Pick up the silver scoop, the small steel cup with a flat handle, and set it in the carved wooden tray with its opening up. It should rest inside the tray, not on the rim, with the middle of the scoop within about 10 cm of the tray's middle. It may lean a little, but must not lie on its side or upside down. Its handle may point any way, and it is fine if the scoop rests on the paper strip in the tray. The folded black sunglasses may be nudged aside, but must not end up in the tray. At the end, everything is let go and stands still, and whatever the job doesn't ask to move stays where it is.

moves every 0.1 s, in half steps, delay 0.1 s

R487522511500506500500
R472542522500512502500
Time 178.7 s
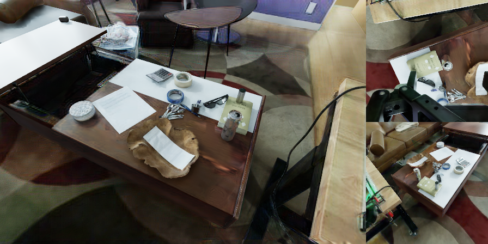C549 R594505353510599502429509431088e677432271

R459564536501518502500
R451576542500522502500
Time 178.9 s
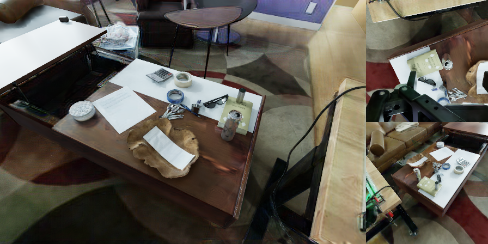C549 R592509355509600503426509433088e675430273

R448582545500524502500
R459562534498520500500
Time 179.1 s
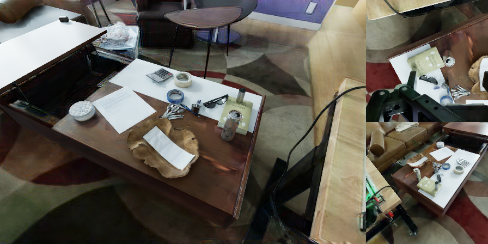C549 R588516359509600503422508438088e670426277

R457560533498520500500
R453562534500522502500
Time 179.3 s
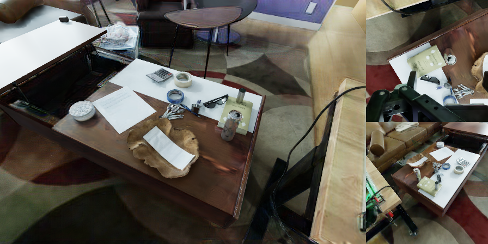C549 R587520360509600502421508440088e666423280

R447566541500524502500
R459552534500518502500
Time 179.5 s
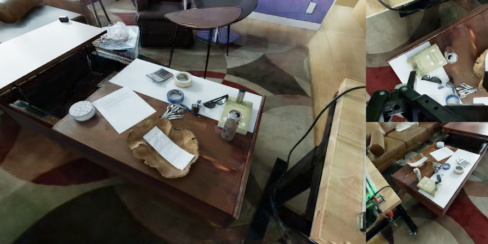C549 R583525363508600502417508445088e661420284

R457556535500518502500
R452558538500520502500
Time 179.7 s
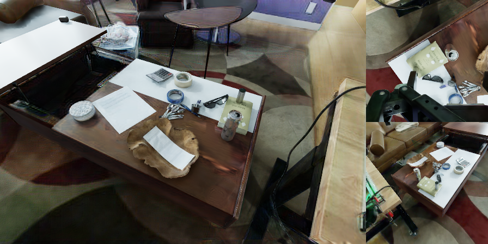C549 R581529365508600502416508447088e657418287

R444564544500524502500
R452550536500520502500
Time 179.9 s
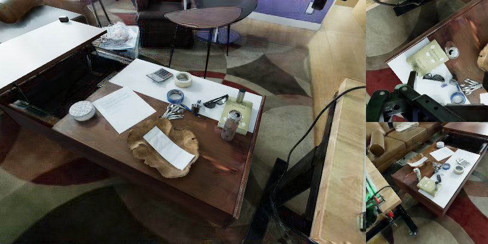C549 R578533367508600502413508451088e652416291

R450556538498520501500
R447560541498522501500
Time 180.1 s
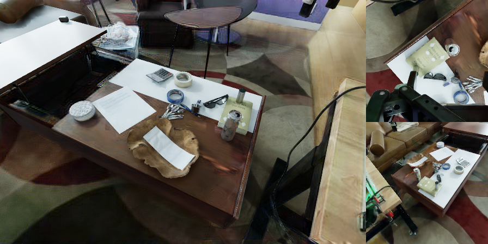C549 R576537369508600501411507455088e647415295

R442566546500524502500
R452554538500518502500
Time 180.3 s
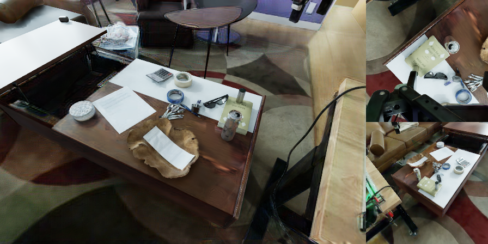C549 R573541372507600501409507459088e642414300

R450558540500518502500
R447562543500520502500
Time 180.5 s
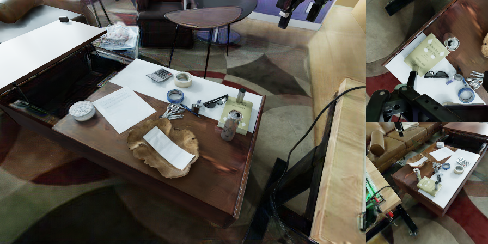C549 R570546374507600501407507463088e637414305

R442568548499524504500
R454554540500518502500
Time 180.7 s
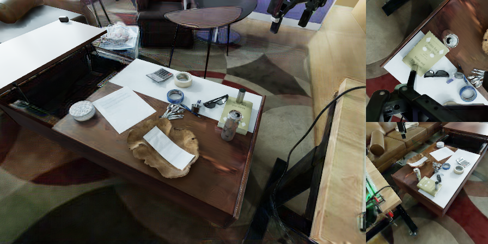C549 R566551377506600501405506468088e631414312

R451560542500518502500
R449564543500520502500
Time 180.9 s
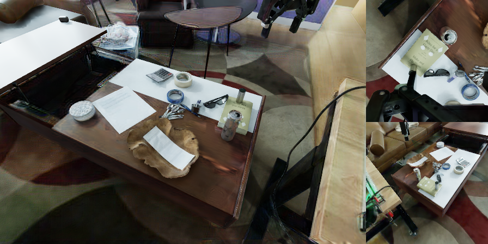C549 R563556379506600500404506472088e626415316

R443570548501522502500
R454556540500518502500
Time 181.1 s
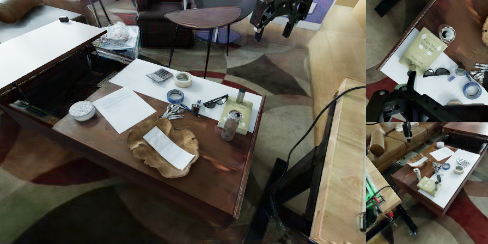C549 R561559381505600500403505476088e623416320

R453560542500518500500
R450564546502520500500
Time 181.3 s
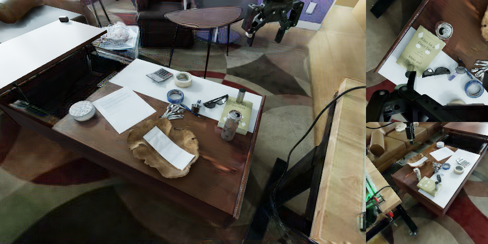C549 R558564383505600499402505481088e618419326

R444570553501522502500
R455558543502516500500
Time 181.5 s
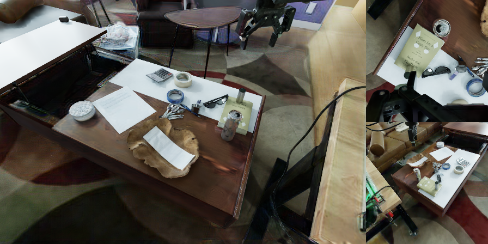C549 R555568385504600499401504485088e614421329

R455562545502516500500
R452566548502518500500
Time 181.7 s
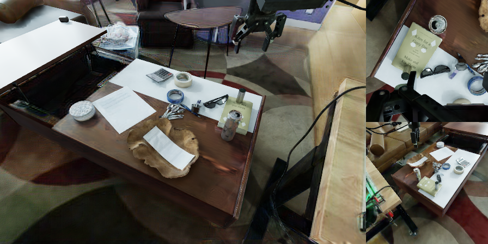C549 R553572387504600498401504489088e611423334

R446572553503522503500
R457558545504516501500
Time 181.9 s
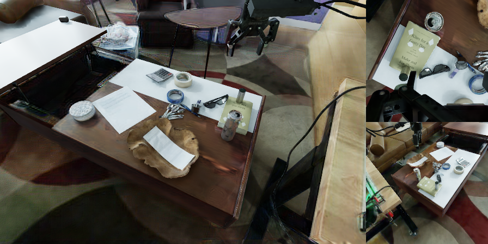C549 R549577390503600498400503494088e607427337

R455564545504518501500
R452566546504518501500
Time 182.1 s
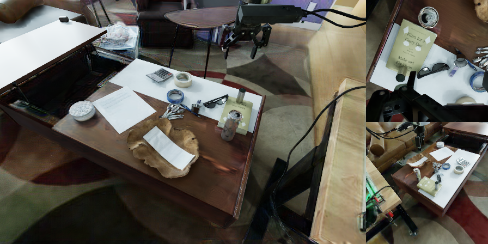C549 R546582393503600498400503499088e603431342

R447574551504520501500
R457560543504516501500
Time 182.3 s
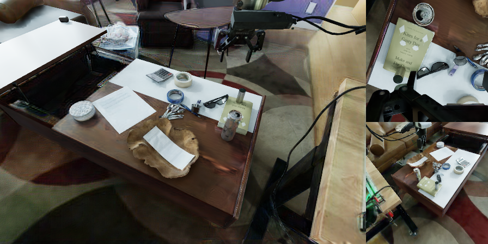C549 R544586395503600499400503502088e600434344

R455566543502518500500
R453570544502520500500
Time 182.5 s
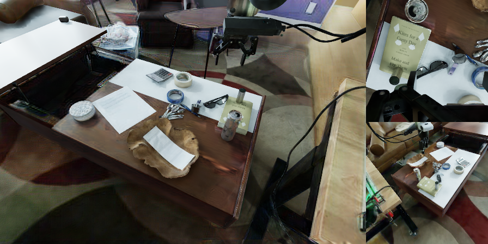C549 R542590397503600499400503506088e597438347

R448576547503522503500
R455562541503518503500
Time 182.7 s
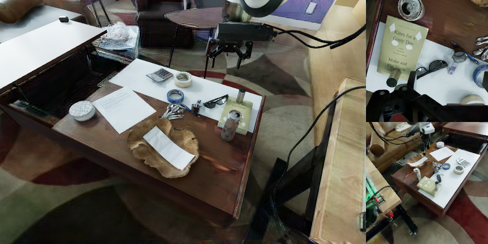C549 R539595399503600499401503511088e594442349

R456568539501518502500
R455572541501520502500
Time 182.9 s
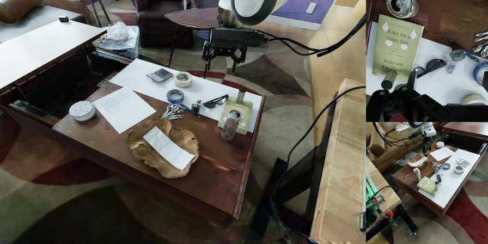C549 R537600401502600499401503514088e591447352

R451580544503524503500
R458564537503518503500
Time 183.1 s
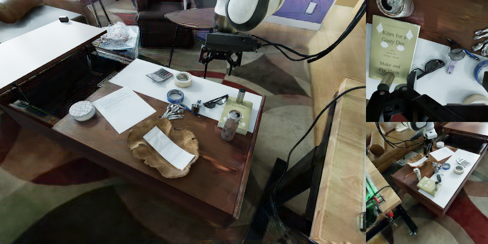C549 R534604403502600499402502519088e588451353

R459572536503518503500
R459576536501518502500
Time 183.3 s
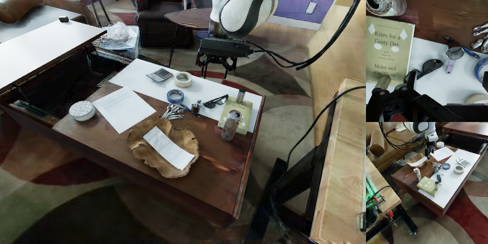C549 R532610405502600499403502523088e586456355

R455584541501520502500
R463568534503516503500
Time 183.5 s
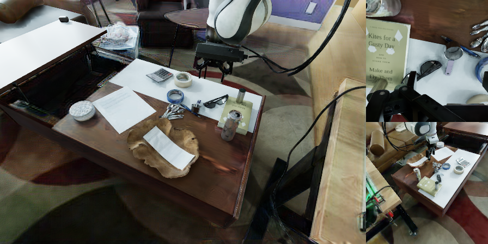C549 R530615407501600499404501527088e584461357

R466574533503510503500
R466580531501506502500
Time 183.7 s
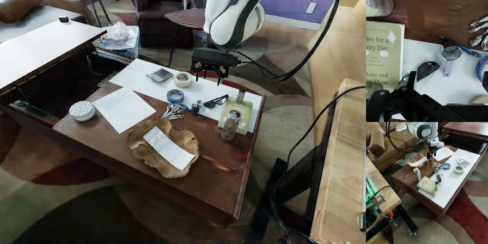C549 R528620408501600499404501529088e582467358

R466584531
R468572530
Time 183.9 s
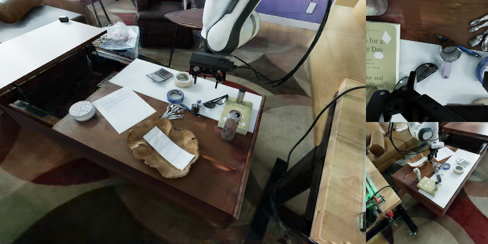C549 R526627410501600499404501530088e580473359

R474568525
R479558520
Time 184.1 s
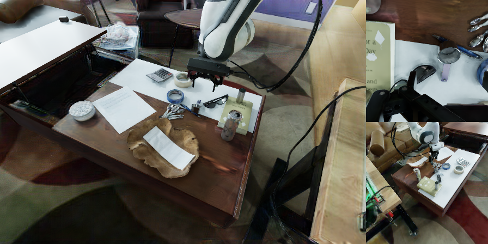C549 R525632411500600499405501530088e579478360

R482550516
R484544515
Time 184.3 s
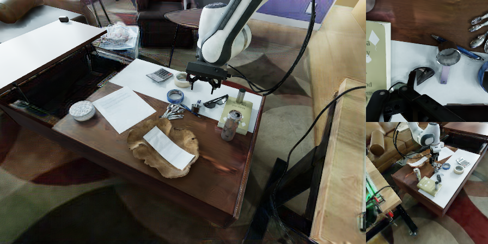C549 R525634411500600499405501530088e579481361

R485536513
R487530511
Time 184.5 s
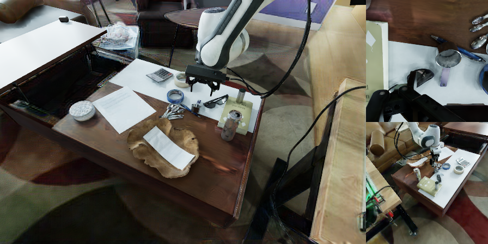C549 R524637412500600499405501530088e579484361

R487526511
R488522509
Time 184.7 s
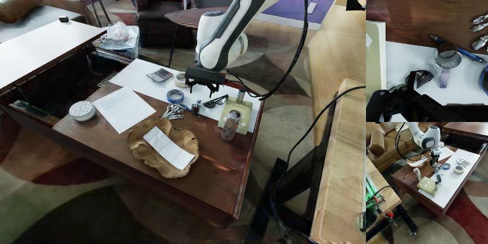C549 R524639412500600499405500530088e579486361

R489522510
R490522508
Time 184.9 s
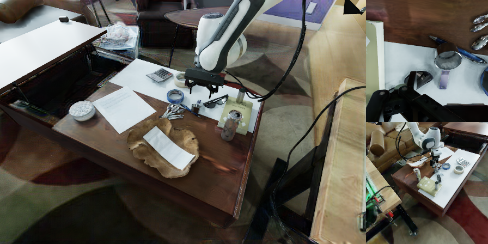C549 R524641413500600499405500530088e578488361

R490516508
R492510506
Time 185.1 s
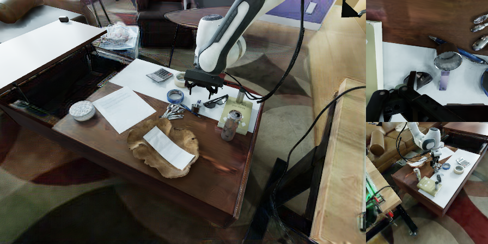C549 R524642413500600499405500530088e578489361

R492506506
R493502504
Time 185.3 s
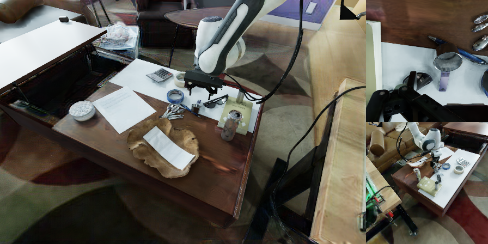C549 R523643413500600499405500530088e578490361

R493500504
R495500505
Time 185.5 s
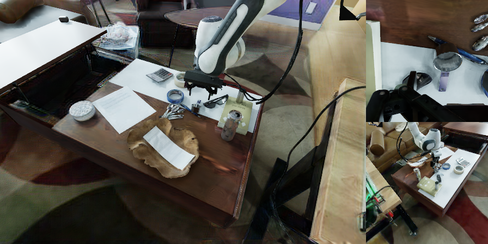C549 R523643413500600499405500530088e578490361

R497500503
hold
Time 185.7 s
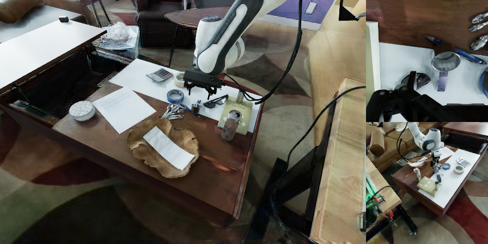C549 R522643413499600500405499531088e578490361

hold
hold
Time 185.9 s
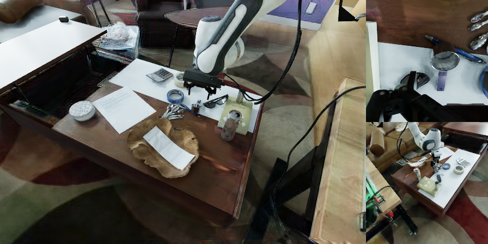C549 R522643414499600500405499531088e578491361

hold
hold
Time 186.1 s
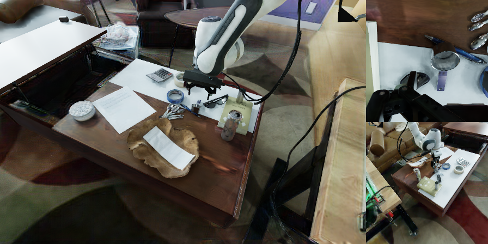C549 R523643413500600500405500531088e578491361

hold
hold
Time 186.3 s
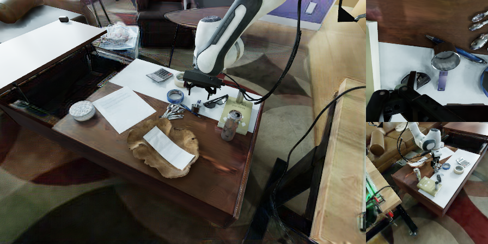C549 R523643413500600500405500531088e578491361

hold
R497528503
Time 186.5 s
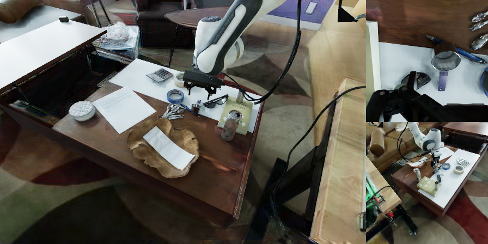C549 R523643413500600499405500531088e578491361

R492554508
R491562510
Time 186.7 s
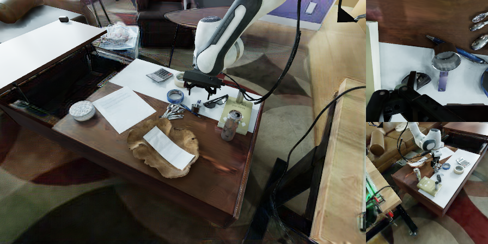C549 R523646414500600499405501531088e578494361

R491570510
R491568510
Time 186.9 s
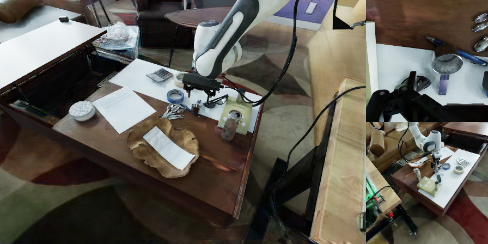C549 R523649414501600499405501531088e578497361

R491560510
R489550510
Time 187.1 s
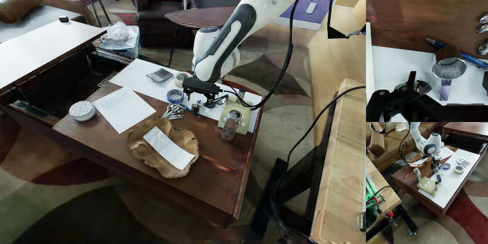C549 R523654414501600499405501531088e578502361

R491540510
R492532508
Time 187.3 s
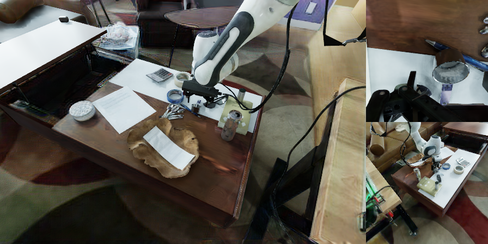C549 R522657414501600499405501531088e578506361

R492524508
R494522507
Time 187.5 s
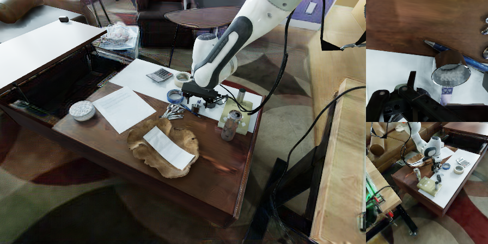C549 R522659414500600499405501531088e579508360

R495522505
R497522505
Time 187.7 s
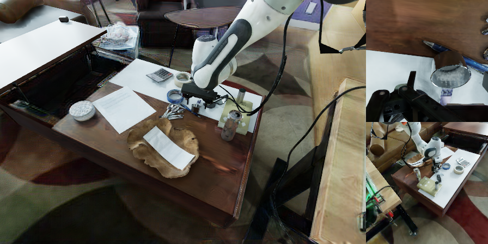C549 R522660414500600499405501531088e579510360

R497522503
R497516505
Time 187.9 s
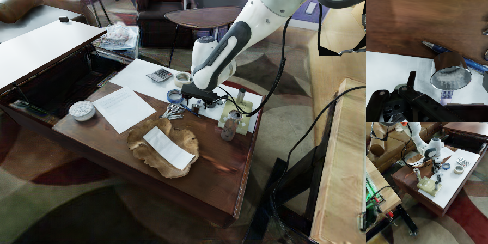C549 R522661414500600499405501531088e579511360

R497510505
R499506504
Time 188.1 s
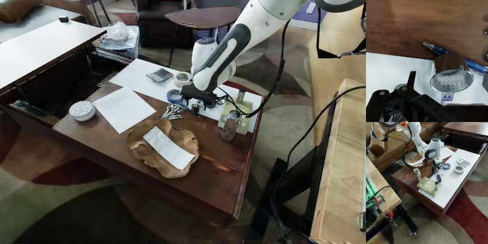C549 R521662415500600499405500531088e579513360

R499504504
R499502504
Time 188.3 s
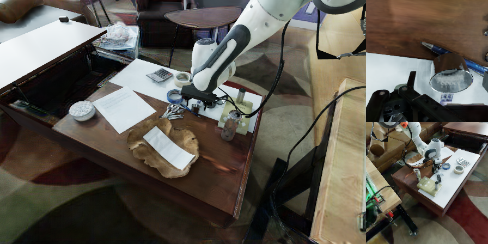C549 R521662415500600499405500531088e579513360

hold
hold
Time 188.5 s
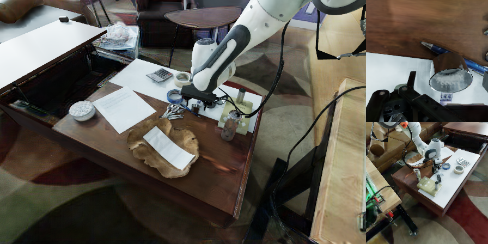C549 R521662415500600499405500531088e579513360

hold
hold
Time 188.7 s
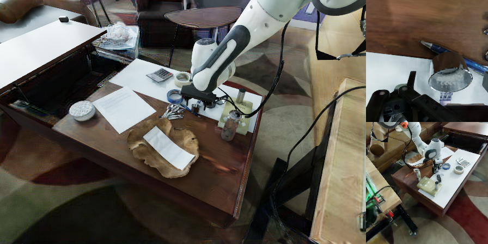C549 R521663415500600499405500531088e579513360

hold
hold
R500500500500500500460
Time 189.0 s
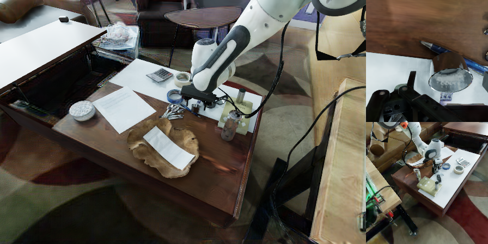C549 R521663415500600499405500531088e579514360

R500500500500500500460
R500500500500500500460
